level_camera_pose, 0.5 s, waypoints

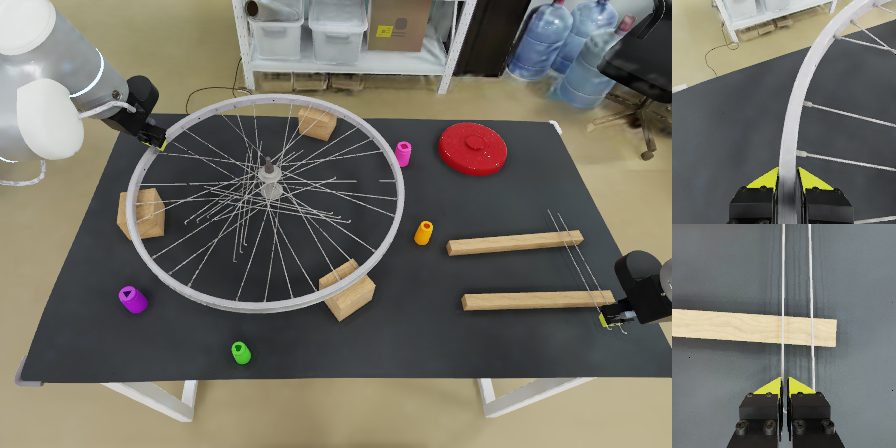R 542 689 260, -1 99 11, 99 0 11, 4. L -380 639 642, 13 94 32, 93 0 -38, 14. Camera 722, 3 83 56, 100 -4 0
R635672315499599511599500511004 L405660411513594532593500462014

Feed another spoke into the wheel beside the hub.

R635666316499599510599500511000 L405660411513594532593500463000
